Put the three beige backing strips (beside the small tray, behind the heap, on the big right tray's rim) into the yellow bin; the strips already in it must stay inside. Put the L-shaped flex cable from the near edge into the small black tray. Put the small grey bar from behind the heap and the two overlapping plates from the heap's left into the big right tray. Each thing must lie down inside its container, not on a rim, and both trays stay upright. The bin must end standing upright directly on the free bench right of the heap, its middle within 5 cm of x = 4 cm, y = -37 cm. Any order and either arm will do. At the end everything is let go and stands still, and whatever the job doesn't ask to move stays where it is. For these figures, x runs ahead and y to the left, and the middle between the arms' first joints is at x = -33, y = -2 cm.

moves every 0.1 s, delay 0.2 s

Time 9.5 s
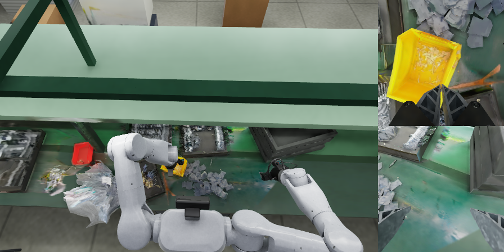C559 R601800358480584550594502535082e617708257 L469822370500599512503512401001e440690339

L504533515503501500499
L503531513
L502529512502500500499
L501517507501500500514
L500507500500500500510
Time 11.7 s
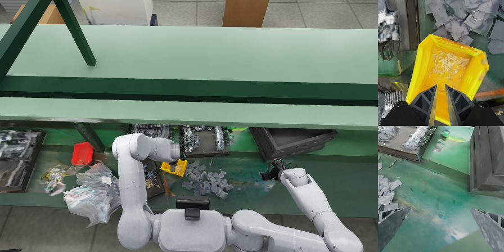C559 R601800358480584550594502535082e617708257 L472824378501598517504517402011e442693341

L511488471499484498500
L511490473498484498506
L509492480498484498506
L505496488499483498505
L504498491499483498500e490506500
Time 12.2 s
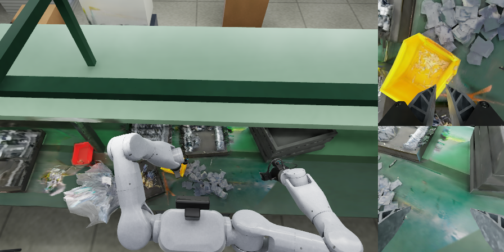C559 R601800358480584550594502535082e617708257 L475820365498599514531514406015e439690339

L505503488498483498500e491509502
L507507482498483498500
L509512475498483498500
L511514469498483498500
L511516467497483499500
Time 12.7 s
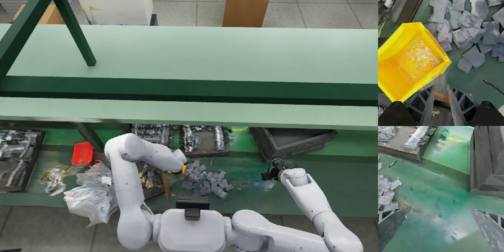C559 R601800358480584550594502535082e617708257 L477821359497599511560511421018e436693340

L511515467497484499500
L510514471498484498500
L509513473498483498500
L508512474497483498500
L508512474497483498500
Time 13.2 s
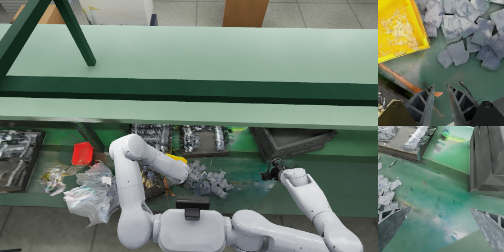C559 R601800358480584550594502535082e617708257 L482828344497600507583506445018e437700343

L508512475498483499500e505515505
L508511476498485499500e505515504
L505507484498491499500
L504506487498492499500
L504506489499491499500
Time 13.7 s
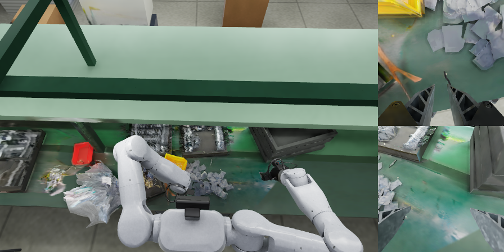C559 R601800358480584550594502535082e617708257 L485834332498600503596503471018e438708345

L504506487499493499500
L503504489499494500500
L502503491499495500500
L503503494499496499500
L502503494499496499500
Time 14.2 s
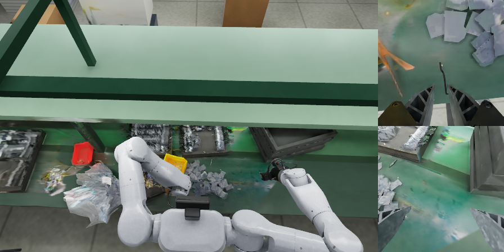C559 R601800358480584550594502535082e617708257 L486836327499600501599501484018e438713345

L502502494500496499500
L502502494500496500500
L502502494499497500500
L502502497
hold
